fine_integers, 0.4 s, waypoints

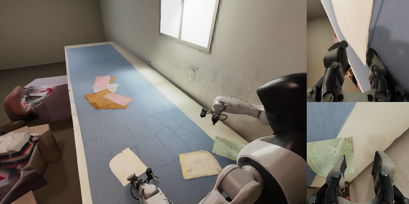R 572 -246 168, 17 -20 -96, 62 -74 26, 50. L 461 554 23, 85 25 -46, -44 -12 -89, 32. Camera -166 680 1077, 76 -35 -55, -42 -91 0
57175,-24600,16782,27137,9923,1363,5050,46120,55440,2259,-17102,12899,-7838,3234

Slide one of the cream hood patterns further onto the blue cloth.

57170,-24594,16777,27125,9915,1361,5012,48524,55942,2307,-16903,13086,-8004,3353
